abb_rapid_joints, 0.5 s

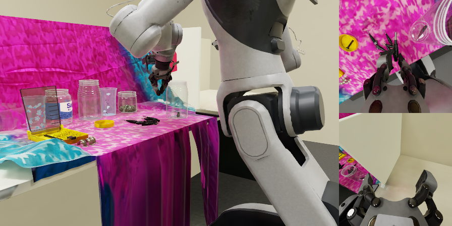R joints -96 -69 149 -117 -13 -47 73, 351 -452 340, 89 37 -28, 37 -93 -3, 121. L joints 52 -50 -25 -124 49 39 -71, 319 67 136, 36 -24 -90, -52 -86 3, 11. Camera -429 1017 274, 58 -79 -19, -81 -59 0
T_ROB_R: MoveAbsJ [-96.2,-69.4,149.2,-117.3,-12.7,-47.1,73.0], vmax, fine, tool0;
T_ROB_R: g_MoveTo 120.6;
T_ROB_L: MoveAbsJ [51.5,-50.0,-25.1,-124.5,49.2,38.6,-70.6], vmax, fine, tool0;
T_ROB_L: g_MoveTo 11.0;

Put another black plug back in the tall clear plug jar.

T_ROB_L: MoveAbsJ [46.3,-52.5,-22.6,-126.8,47.6,26.4,-64.0], vmax, fine, tool0;
T_ROB_L: g_MoveTo 0.0;
